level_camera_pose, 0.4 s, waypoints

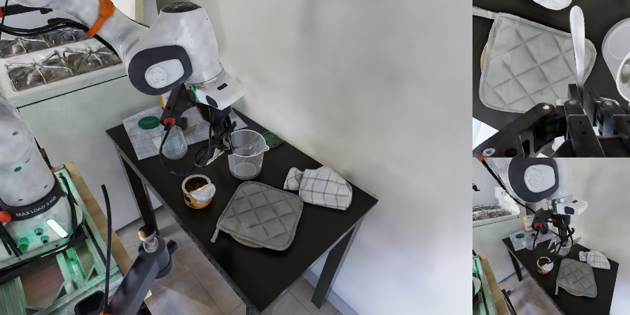R -22 474 573, 22 97 5, 8 -7 99, 6. Camera 691, 0 66 75, 100 1 0
R494619393522597505508493599006

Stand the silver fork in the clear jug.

R510617426552586505492499600000
